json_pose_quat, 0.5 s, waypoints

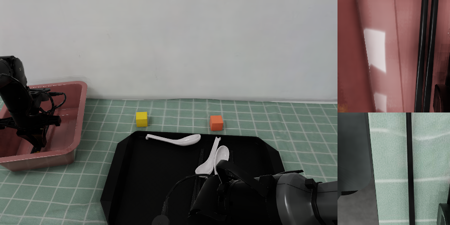R 147 -29 40, 0 -1 -100, 99 -12 0, 4. L 460 381 35, 0 2 -100, 8 -100 -2, 11. Camera 8 30 529, 75 0 -66, -1 -100 -1
{"right": {"position": [0.147, -0.029, 0.040], "rotation": [0.004, 0.747, 0.665, -0.001], "gripper": 0.004}, "left": {"position": [0.460, 0.381, 0.035], "rotation": [0.009, -0.999, -0.042, -0.002], "gripper": 0.011}}

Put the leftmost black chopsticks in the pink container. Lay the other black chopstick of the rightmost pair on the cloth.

{"right": {"position": [0.141, -0.026, 0.017], "rotation": [0.007, 0.720, 0.693, -0.004], "gripper": 0.000}, "left": {"position": [0.461, 0.383, 0.028], "rotation": [0.002, -0.999, -0.046, -0.002], "gripper": 0.000}}
